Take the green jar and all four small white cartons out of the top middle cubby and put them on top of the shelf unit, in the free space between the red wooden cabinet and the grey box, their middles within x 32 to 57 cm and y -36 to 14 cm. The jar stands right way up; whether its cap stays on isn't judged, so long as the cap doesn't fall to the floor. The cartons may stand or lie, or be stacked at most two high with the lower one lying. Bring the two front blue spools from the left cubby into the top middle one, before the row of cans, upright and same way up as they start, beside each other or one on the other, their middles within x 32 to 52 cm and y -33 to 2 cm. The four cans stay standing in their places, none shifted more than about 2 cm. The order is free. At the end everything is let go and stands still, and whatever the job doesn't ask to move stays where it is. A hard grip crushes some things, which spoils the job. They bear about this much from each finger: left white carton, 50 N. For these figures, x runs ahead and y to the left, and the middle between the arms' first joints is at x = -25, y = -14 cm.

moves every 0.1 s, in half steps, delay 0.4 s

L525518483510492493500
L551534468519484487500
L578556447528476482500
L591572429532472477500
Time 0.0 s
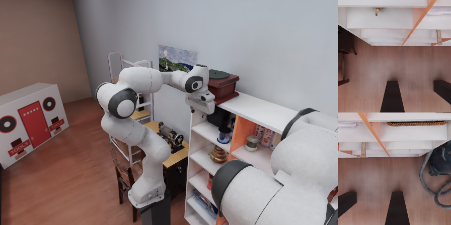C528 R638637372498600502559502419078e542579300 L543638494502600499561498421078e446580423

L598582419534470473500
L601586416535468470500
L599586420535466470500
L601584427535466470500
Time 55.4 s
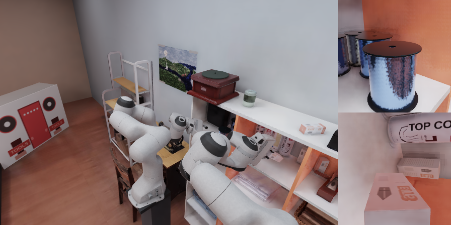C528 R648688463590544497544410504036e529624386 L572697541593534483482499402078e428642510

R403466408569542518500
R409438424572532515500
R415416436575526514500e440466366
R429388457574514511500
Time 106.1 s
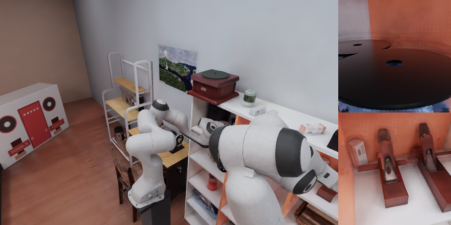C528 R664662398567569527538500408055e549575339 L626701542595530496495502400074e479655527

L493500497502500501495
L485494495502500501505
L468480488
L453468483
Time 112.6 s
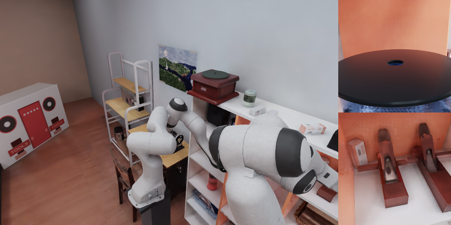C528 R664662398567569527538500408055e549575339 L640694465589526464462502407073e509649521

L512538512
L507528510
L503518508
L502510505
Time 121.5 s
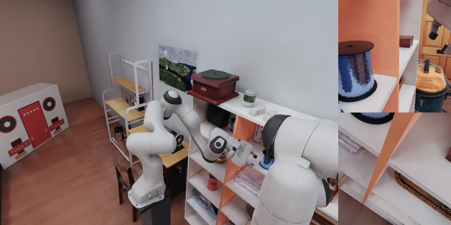C528 R654696401535591522591472469055e584572337 L624693455576537447444500417077e499635523

R493504497502448495500e582526401
R497498497504450491500e574530397
R501492494506452487500e566532396
R507488490507456484500e558534395
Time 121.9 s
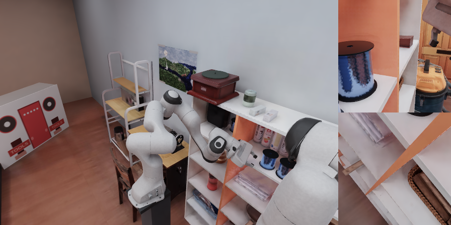C528 R652700400529592525596471497055e594574329 L624693455576537447444500417077e499635523

R511484490506458481500e549536395
R516480488507462479500e542536396
R518478488508466477500e536536400
R519478487508468477500e530538404
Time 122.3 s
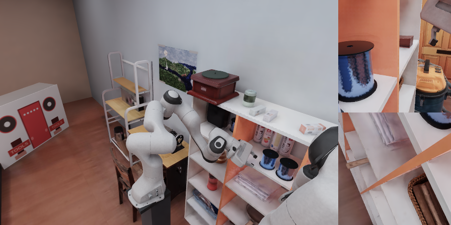C528 R653699398528591532591465521055e602576319 L624693455576537447444500417077e499635523

R519478487508472477500e525536410
R519478487508474477500e521536415
R516480488507478479500e517534422
R514482489506480481500e514532430
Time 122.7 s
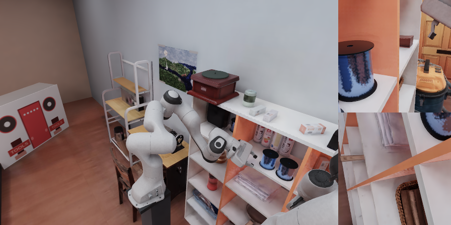C528 R657696396532587538581454537055e606579308 L624693455576537447444499417077e499635523

R510486491506484483500e512530440
R505488494507486485500e510526448
R499492497507490490500e510522458
R496496500505494494500e508520467
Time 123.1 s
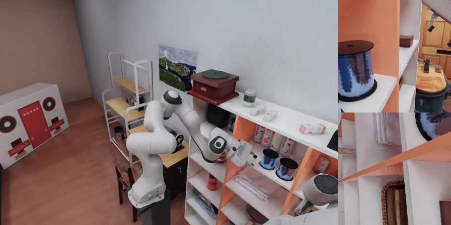C528 R661692393537582543570445545055e607582300 L624693455576537447444499417077e499635523

R493500501505496498500
R490502502
R490504502
R490504502
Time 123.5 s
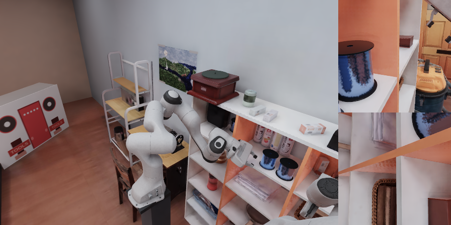C528 R663690392540579546564440548055e607583295 L624693455576537447444499417077e499635523

R491504500
R491504500
R492504499
R493506497
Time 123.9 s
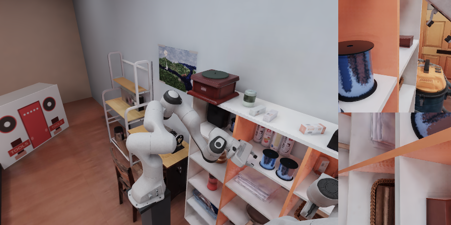C528 R663690392540579546563439548055e608584294 L624693455576537447444499417077e499635523

R494506495
R495506496
R497506497
R499504497
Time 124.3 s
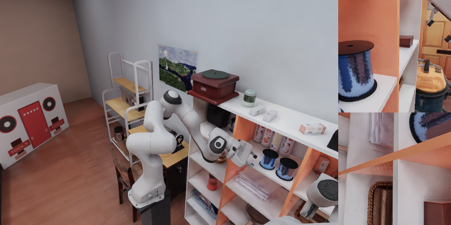C528 R663690393540577549562438548055e609586292 L624693455576537447444499417077e499635523

hold
hold
hold
R519496522504500491500
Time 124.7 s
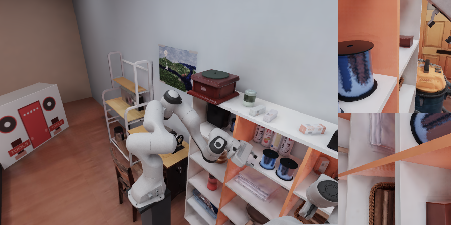C528 R662690392540578549563438547055e609586291 L624693455576537447444499417077e499635523

R534490546512498483500
R551480573521498479500
R560472595529496478500
R555474588530496483500
R556480586529496484500
R558484585528498486500
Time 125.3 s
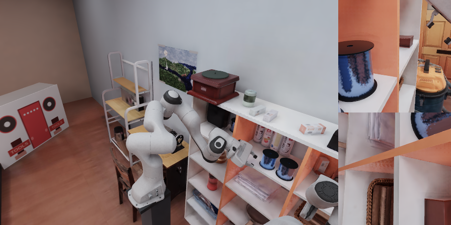C528 R664691393544576548560435547055e611588290 L624693455576537447444499417077e499635523

R555486577523498488500
R559488583521498487500
R564492588519498487500
R549494568515498491500
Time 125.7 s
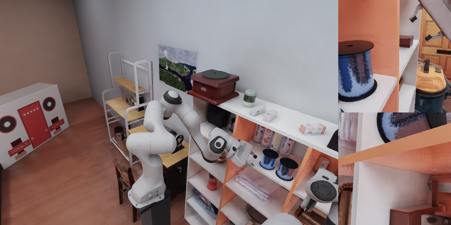C528 R672688404552564557551424540055e622599285 L624693455576537447444499417077e499635523

R550498569511498494500e561580521
R554502570510500493500e558580526
R565504575508500493500
R567506580506498492500
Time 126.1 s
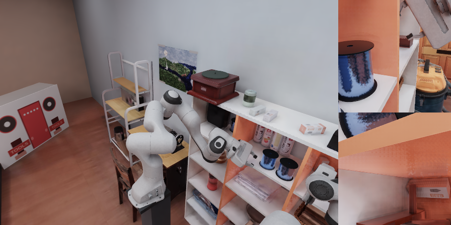C528 R680686413557554562544417533055e631610285 L624693455576537447444499417077e499635523

R554508566505496494500
R548508559502496495500e544570533
R545508551502496495500
R537506540
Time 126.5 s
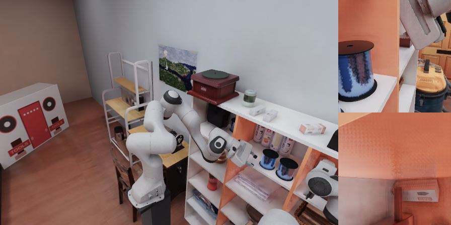C528 R687685421560549563542414528055e637617288 L624693455576537447444499417077e499635523

R535508540
R531508538
R529506537498496495500
R523504532498496495500e520544518
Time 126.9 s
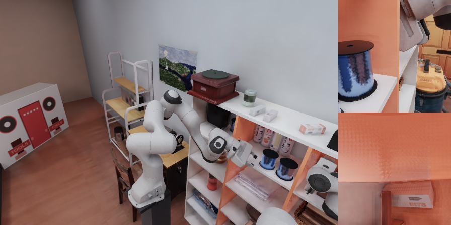C528 R693686428561547564540412525055e642623293 L624693455576537447444499417077e499635523

R521504531498494495500e518546514
R520504529499494497500
R522504529
R522504529
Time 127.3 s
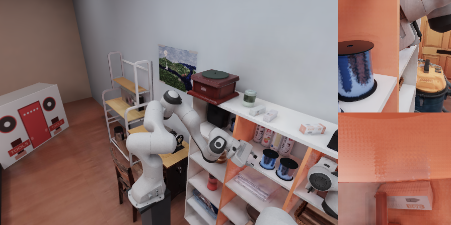C528 R697687431562546564540412524055e645627295 L624693455576537447444499417077e499635523

R521504531
R516504529
R511502525499494497500e512532512
R508502521499494497500e509530509
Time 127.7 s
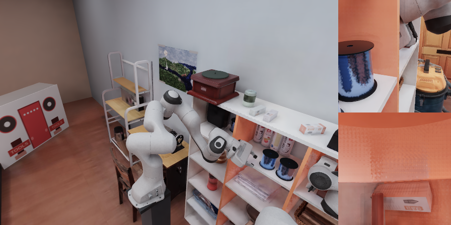C528 R699687433562545564539411524055e646630296 L624693455576537447444499417077e499635523

R508500517
R508500517
R506498516
R504498515
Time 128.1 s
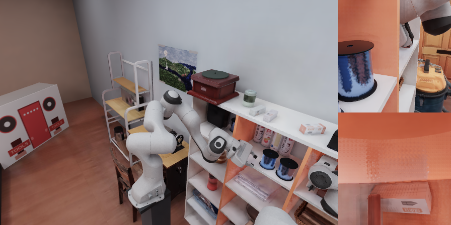C528 R700688435562545564539411524055e647632298 L624693455576537447444499417077e499635523

R503496512
R500496509
R501496503
R500496500
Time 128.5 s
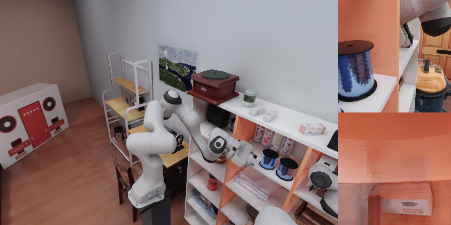C528 R701688435562545564538411525055e647633298 L624693455576537447444499417077e499635523

R499496497
R499498497
R497498497
R497500497
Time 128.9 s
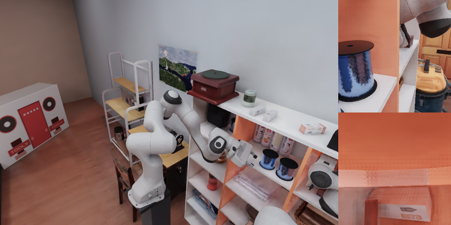C528 R701688437561544565537411525055e648636299 L624693455576537447444499417077e499635523

R497500497
R497500497
R497500497
R497500497
R497500497
R497500497
R497500497
R497500497
R497500497
R497500497
R515506520498496504500
R533512543501492507500
R552516565500490509500
R569522581501490507500
R572524585502492505500
